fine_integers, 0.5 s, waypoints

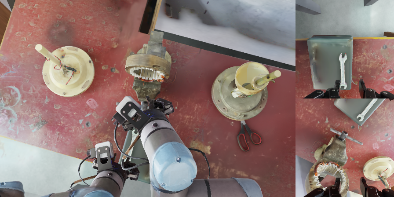R 477 -49 309, 48 28 -83, -47 88 2, 39. L 311 1 176, 31 -5 -95, 17 99 1, 37. Camera 374 -78 1058, 16 2 -99, 11 -99 0
47687,-4860,30935,-6192,24891,2158,3869,31096,142,17569,2353,28115,-284,3749

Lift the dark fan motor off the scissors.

43524,-23493,24976,-5779,26203,1576,3897,38280,-5249,26892,4658,27176,-1171,6105
